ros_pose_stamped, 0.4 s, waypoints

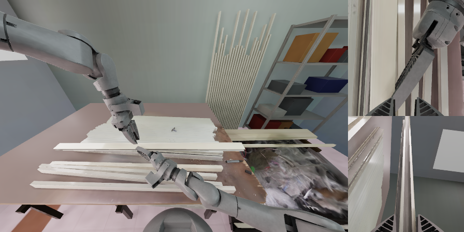R 421 228 183, 55 83 -2, -9 8 99, 20. L 402 219 285, 0 -14 -99, -100 3 0, 22. Base. Camera 52 26 652, 84 0 -54, 0 -100 0
right_pose: {position: {x: 0.4205, y: 0.2284, z: 0.1832}, orientation: {x: 0.162, y: 0.695, z: 0.657, w: 0.243}}
right_gripper: {position: 0.0204}
left_pose: {position: {x: 0.4024, y: 0.2193, z: 0.2851}, orientation: {x: 0.693, y: -0.717, z: 0.050, w: 0.052}}
left_gripper: {position: 0.0216}
base: {forward: 0.0000, left: 0.0000, turn_left: 0.000}

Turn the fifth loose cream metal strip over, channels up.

right_pose: {position: {x: 0.4355, y: 0.2513, z: 0.1637}, orientation: {x: 0.313, y: 0.704, z: 0.631, w: 0.091}}
right_gripper: {position: 0.0000}
left_pose: {position: {x: 0.4088, y: 0.2408, z: 0.2650}, orientation: {x: 0.695, y: -0.717, z: 0.038, w: 0.040}}
left_gripper: {position: 0.0241}
